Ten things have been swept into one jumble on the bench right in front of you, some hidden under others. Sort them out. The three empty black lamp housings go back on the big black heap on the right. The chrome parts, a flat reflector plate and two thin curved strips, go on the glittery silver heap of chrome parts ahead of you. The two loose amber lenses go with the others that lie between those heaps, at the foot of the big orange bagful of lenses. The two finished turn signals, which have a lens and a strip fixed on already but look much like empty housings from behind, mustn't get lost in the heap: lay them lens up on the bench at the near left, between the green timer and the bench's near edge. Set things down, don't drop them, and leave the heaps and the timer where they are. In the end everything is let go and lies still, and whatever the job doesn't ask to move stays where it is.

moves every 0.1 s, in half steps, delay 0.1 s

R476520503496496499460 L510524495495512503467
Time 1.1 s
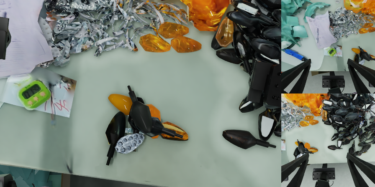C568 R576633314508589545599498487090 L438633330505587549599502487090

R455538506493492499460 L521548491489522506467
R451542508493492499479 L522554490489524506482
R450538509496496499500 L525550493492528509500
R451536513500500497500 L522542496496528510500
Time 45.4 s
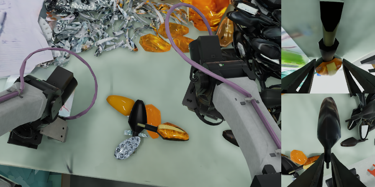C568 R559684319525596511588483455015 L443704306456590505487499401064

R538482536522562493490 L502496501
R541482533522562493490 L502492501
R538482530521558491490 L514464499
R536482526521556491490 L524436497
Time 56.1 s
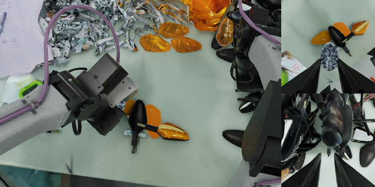C568 R593694338540592499498500400030 L496688314529594516570490429041

L476494558500504503490
L470496574500500503490
L474496560
L477498557500504503490
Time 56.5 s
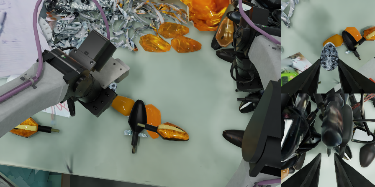C568 R593694338540592499498500400030 L490688324527595516573491432041

L474498560500502503490
L470498574499500504490
L474498560
L474496557500500503490
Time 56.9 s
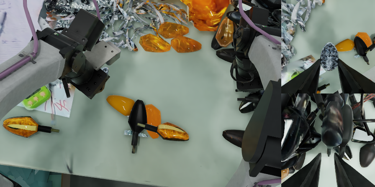C568 R593694338540592499498500400030 L485689335524596516576491435041

L472498560499500504490
L465500573498496506490
L473500559
L471502554498498506490
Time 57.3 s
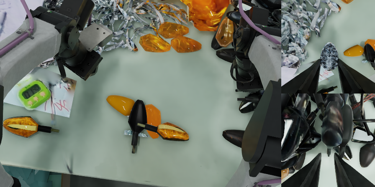C568 R593694338540592499498500400030 L480689346522596516579492439041

L467500556496496507490
L461502572496492507490
L466502558498494509490
L464506554496492510490
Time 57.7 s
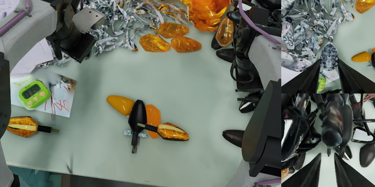C568 R593694338540592499498500400030 L475689357520597517583493444041

L464508556495492512490
L460512571494488513490
L461512557494488510490
L465520541492486512490
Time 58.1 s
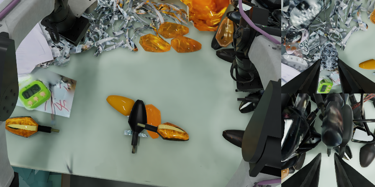C568 R593694338540592499498500400030 L470691368515597517586496449041

L474526527492486512490
L478530528494486510490
L482526521495488509490
L484526512495486509490
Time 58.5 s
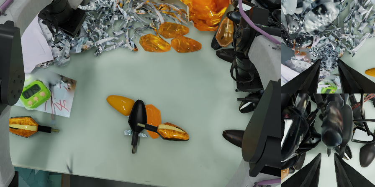C568 R593694338540592499498500400030 L467695372510598514589497455041

L489524506495486509490
L493524505495486509490
L495524503496486507490
L497522503496488507490
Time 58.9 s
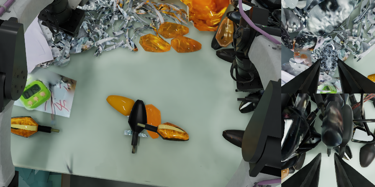C568 R593694338540592499498500400030 L466698373507599513592498461041

L499520504498490509490
L499522504498490509490
L499520504499490507490
L502514504500494506490
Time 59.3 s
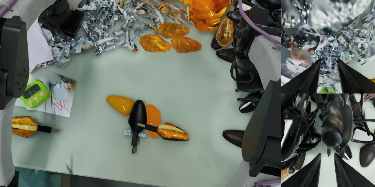C568 R593694338540592499498500400030 L464701373504599511594500466041

L503508503
L503506503
L504508501
L504508501
